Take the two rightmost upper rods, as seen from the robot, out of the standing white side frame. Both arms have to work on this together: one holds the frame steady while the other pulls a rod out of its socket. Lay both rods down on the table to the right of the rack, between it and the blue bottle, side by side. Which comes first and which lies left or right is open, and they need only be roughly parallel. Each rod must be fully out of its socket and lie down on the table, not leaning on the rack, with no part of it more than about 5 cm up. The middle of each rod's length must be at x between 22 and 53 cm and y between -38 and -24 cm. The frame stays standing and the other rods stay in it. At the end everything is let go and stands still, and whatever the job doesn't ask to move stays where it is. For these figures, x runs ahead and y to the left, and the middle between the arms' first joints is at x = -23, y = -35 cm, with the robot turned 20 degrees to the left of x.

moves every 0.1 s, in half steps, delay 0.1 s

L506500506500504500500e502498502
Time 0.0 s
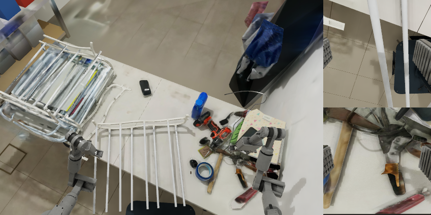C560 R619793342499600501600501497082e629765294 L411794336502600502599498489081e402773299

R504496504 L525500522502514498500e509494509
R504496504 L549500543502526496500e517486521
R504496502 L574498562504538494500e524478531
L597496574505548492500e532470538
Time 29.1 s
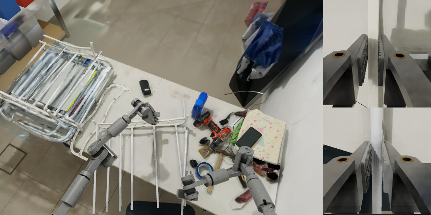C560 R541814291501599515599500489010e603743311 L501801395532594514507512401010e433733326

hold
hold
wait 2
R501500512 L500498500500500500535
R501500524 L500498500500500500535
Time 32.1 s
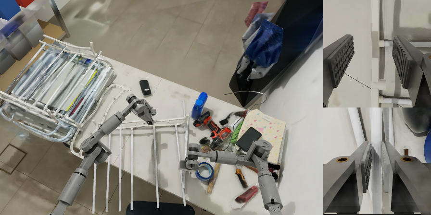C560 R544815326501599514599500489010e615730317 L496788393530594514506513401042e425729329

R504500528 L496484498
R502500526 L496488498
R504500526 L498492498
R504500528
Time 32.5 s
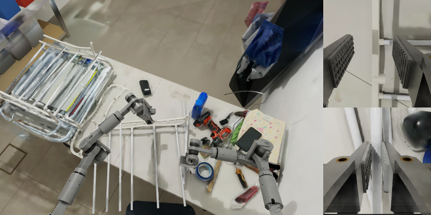C560 R544815331501599514599500489010e616729317 L495785393531594514506513401042e424729329

R506500530
R506500528500498502490
R506500528
R506500530
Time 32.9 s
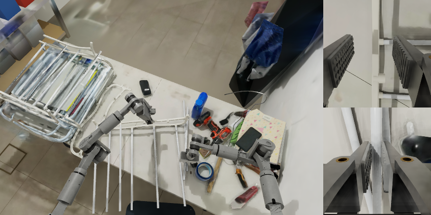C560 R545815337500599514599501490010e617728317 L495785393531594514506513401042e424729329

R506500528
R506500526
R506502528
R506500528
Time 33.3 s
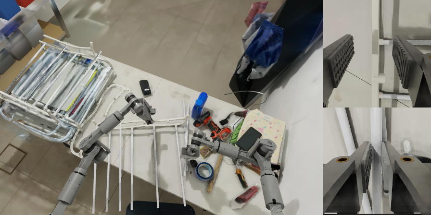C560 R546815342500599514599501490010e617728317 L495785393531594514506513401042e424729329

R506500528
R504500528500498500490
R506500528
R506500526
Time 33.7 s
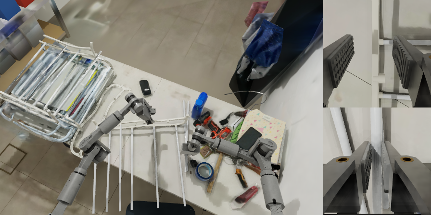C560 R548815349500599513600501491010e617727318 L495785393531594514506513401042e424729329

R504500526
R504500528
R506498530500498500490
R506498528
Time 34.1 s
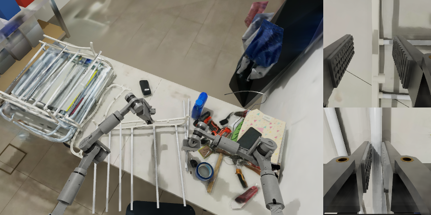C560 R549815355500599513600501492010e616726318 L495785393531594514506513401042e424729329

R506500528502498500490
R506500528
R506500528
R503498524
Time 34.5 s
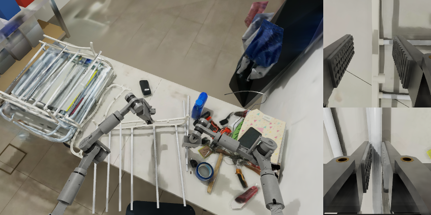C560 R550815360500599514600501493010e616725318 L495785393531594514506513401042e424729329

R503498522500498500490
R504500526
R504500528
R504500528500498500490
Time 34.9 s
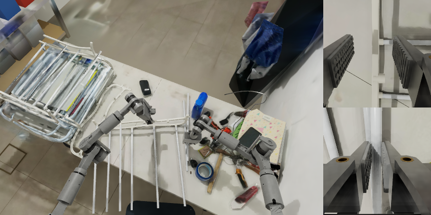C560 R551815366500599514600501494010e614725318 L495785393531594514506513401042e424729329

R504500528
R506498528
R505498524502498500490
R503500522
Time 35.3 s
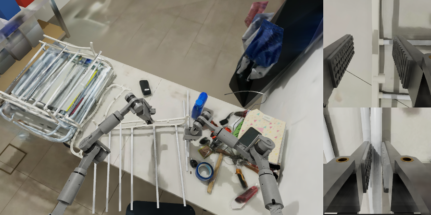C560 R552815371499599515600501495010e612724319 L495785393531594514506513401042e424729329

R501500512
R504504504500498500490
R510510499500496500490
R512512499502496500490
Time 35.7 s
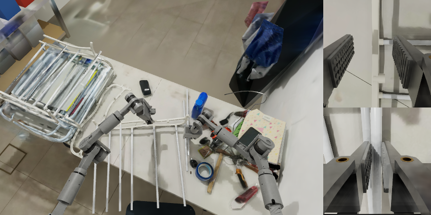C560 R553816373499599515600501497010e612724319 L495785393531594514506513401042e424729329

R512512499502496500490
R510510497
R508510498500496500490
R506508500
